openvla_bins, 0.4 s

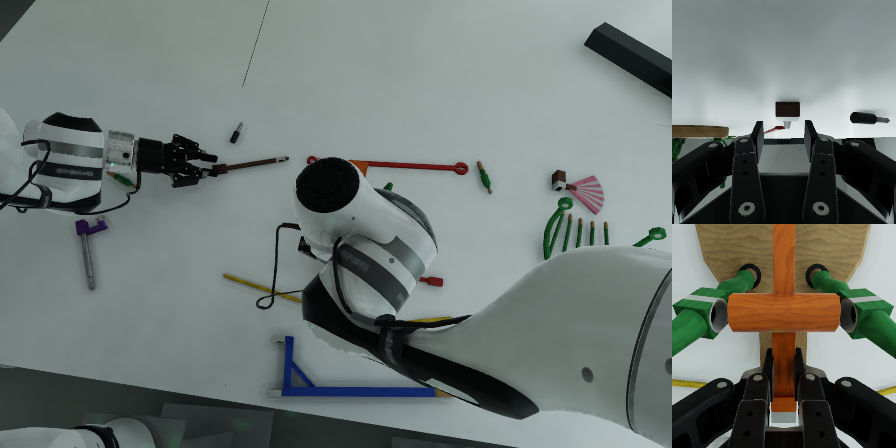R 2 72 707, 3 33 94, 98 19 -9, 17. L -298 -141 881, 85 7 52, -19 -88 44, 42. Camera 756, 1 -45 -89

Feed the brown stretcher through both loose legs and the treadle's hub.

128 128 128 128 128 128 0 131 129 132 128 128 128 121
